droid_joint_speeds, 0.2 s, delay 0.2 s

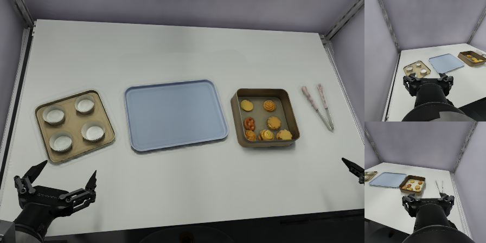R joints -120 73 72 136 20 -33 -37, 305 -349 171, 80 19 -58, 25 -97 3, 102. L joints 129 -71 -74 -137 -29 32 30, 302 344 169, 79 -20 -58, -25 -97 0, 102. Camera 151 206 718, 41 -17 -90, -8 -99 15

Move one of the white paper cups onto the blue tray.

[0.00, 0.00, 0.00, 0.00, 0.00, 0.00, 0.00, 0.00, -0.37, -0.19, 0.79, -0.11, 0.08, 0.32, -1.14, 0.09]
